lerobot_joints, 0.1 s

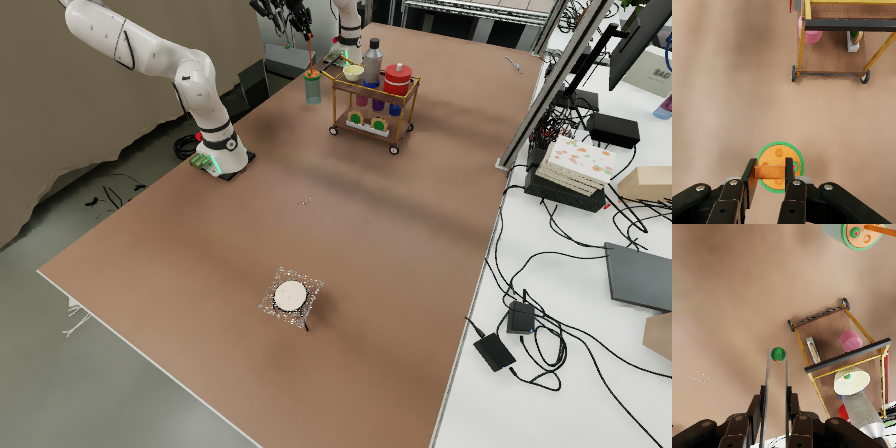R joints 42 -49 42 -137 -1 102 -85, 73 -167 415, 53 -4 -84, 30 94 14, 28. L joints -6 -63 -72 -127 -38 105 -61, 42 50 295, 42 2 -91, 5 -100 0, 27. Camera 825 -1088 780, -30 52 -80, 87 49 -1
{"right_j1.pos": 42.4, "right_j2.pos": -49.1, "right_j3.pos": 41.7, "right_j4.pos": -136.7, "right_j5.pos": -0.6, "right_j6.pos": 102.2, "right_j7.pos": -85.1, "right_grip.pos": 32, "left_j1.pos": -5.9, "left_j2.pos": -63.4, "left_j3.pos": -72.0, "left_j4.pos": -126.8, "left_j5.pos": -37.6, "left_j6.pos": 105.0, "left_j7.pos": -61.4, "left_grip.pos": 31}

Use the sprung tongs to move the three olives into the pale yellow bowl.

{"right_j1.pos": 33.4, "right_j2.pos": -37.6, "right_j3.pos": 36.6, "right_j4.pos": -126.3, "right_j5.pos": -1.2, "right_j6.pos": 97.7, "right_j7.pos": -87.0, "right_grip.pos": 30, "left_j1.pos": -5.9, "left_j2.pos": -63.4, "left_j3.pos": -72.0, "left_j4.pos": -126.8, "left_j5.pos": -37.6, "left_j6.pos": 105.0, "left_j7.pos": -61.4, "left_grip.pos": 0}
